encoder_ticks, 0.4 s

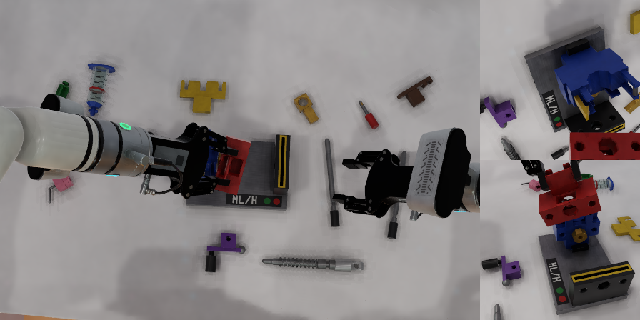R joints 20 108 -79 -67 -113 -82 95, 349 -136 78, 18 66 -73, 97 -25 0, 45. L joints -31 -115 81 86 121 91 90, 345 40 156, 10 -66 -74, 92 -23 33, 33. Camera 158 9 917, 25 1 -97, 4 -100 0
2281,3278,1144,1281,761,1117,3132,45,1691,743,2970,3024,3429,3086,3074,33

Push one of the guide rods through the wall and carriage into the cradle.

2281,3278,1144,1281,761,1117,3132,45,1477,741,2926,2522,3368,2952,3072,21
